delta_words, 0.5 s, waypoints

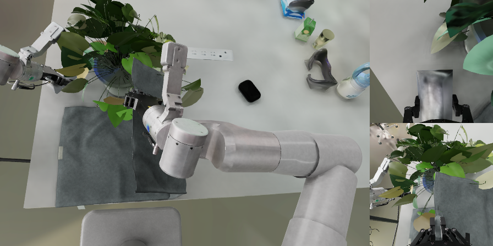R -13 546 290, -33 63 70, 93 35 12, 9. L -268 790 459, 27 86 44, 85 0 -52, 56. Camera 860, 17 91 37, 98 -19 0

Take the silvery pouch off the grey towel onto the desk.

R left 68 down 41 near 9 ccw 1 tipleft 2 close 9 L left 6 down 6 away 22 ccw 4 close 40
